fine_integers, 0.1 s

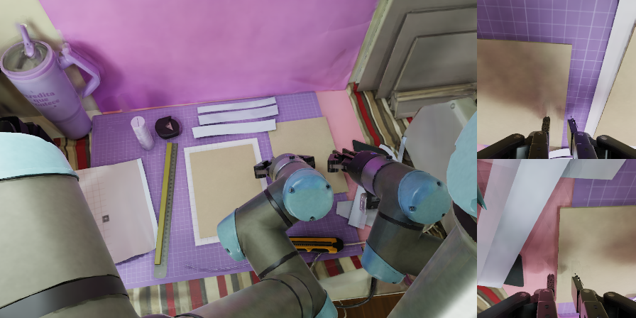R 516 -285 31, 66 9 -74, -6 100 7, 22. L 514 -135 30, 60 -3 -80, -6 100 -8, 22. Camera 149 2 779, 45 -5 -89, -10 -100 0
51579,-28470,3133,-343,24117,1167,2183,51437,-13534,3004,-1037,24974,-750,2204

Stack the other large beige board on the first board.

51478,-28366,2515,-344,24118,1179,2188,51430,-13611,2414,-920,24980,-792,2245
